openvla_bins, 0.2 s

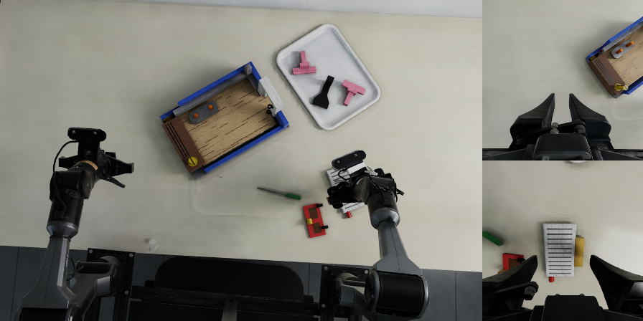R 287 70 1272, -2 2 100, 93 -36 3, 99. L -321 -9 1170, 4 -26 96, 100 9 -2, 28. Camera 1315, 0 -14 -99

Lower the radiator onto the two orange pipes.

128 128 136 128 128 128 254 128 128 128 128 128 128 75
